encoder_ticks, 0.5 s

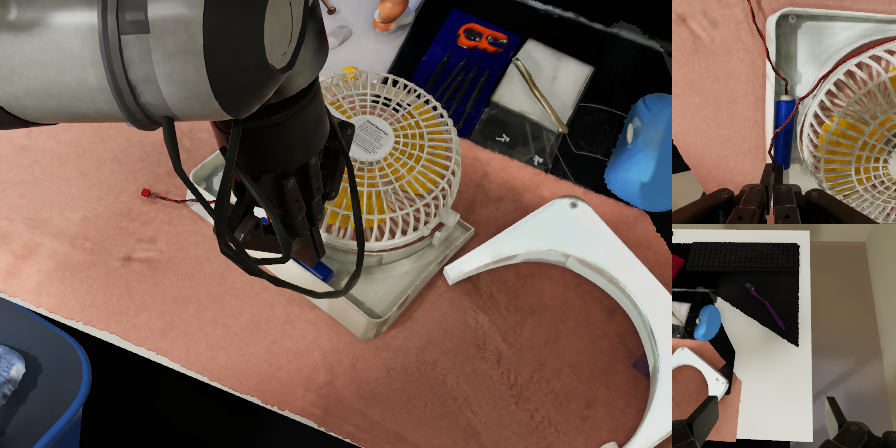R joints -7 -64 -6 -162 -1 126 -9, 348 -368 401, 47 -2 -88, -3 -100 0, 88. L joints -4 10 -19 -150 -35 157 -62, 381 118 56, -8 -25 -96, 95 -31 0, 5. Camera -3 0 737, 51 13 -85, 33 -94 5
1968,1323,1978,202,2034,3480,1945,88,2008,2166,1836,345,1654,3834,1344,5

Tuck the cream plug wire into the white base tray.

1968,1323,1978,202,2034,3480,1945,88,2011,2209,1824,372,1626,3846,1351,0
